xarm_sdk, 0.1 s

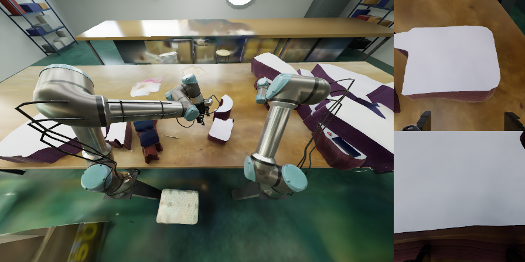R 739 -699 20, 13 -54 -83, -97 -23 -1, 88. L 393 -77 171, -16 -34 -93, -91 43 0, 88. Camera -118 -18 777, 57 1 -82, 0 -100 -1
right.set_servo_cartesian([739.3, -698.9, 20.1, -179.6, -33.7, -77.0])
right.set_gripper_position(850)
left.set_servo_cartesian([393.3, -77.1, 170.8, -180.0, -22.1, -115.2])
left.set_gripper_position(850)

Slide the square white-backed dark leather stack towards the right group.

right.set_servo_cartesian([739.5, -704.5, 19.9, -179.8, -33.6, -76.9])
left.set_servo_cartesian([393.1, -77.3, 170.9, -180.0, -22.1, -115.2])
